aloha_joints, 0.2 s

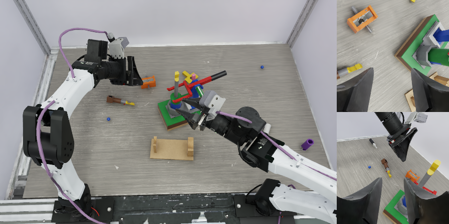R joints 48 53 36 22 -8 -13, 229 -30 299, 56 82 8, 79 -56 24, 32. L joints -11 102 82 -26 30 -6, 428 132 166, 49 -61 -62, -43 -79 43, 55. Camera -182 16 959, 51 -1 -86, -3 -100 -1
[-0.198, 1.780, 1.427, -0.447, 0.522, -0.107, 0.62, 0.836, 0.922, 0.620, 0.376, -0.136, -0.234, 0.36]

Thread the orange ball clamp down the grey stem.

[-0.151, 1.901, 1.547, -0.512, 0.697, 0.210, 0.62, 0.843, 0.924, 0.615, 0.354, -0.166, -0.257, 0.37]
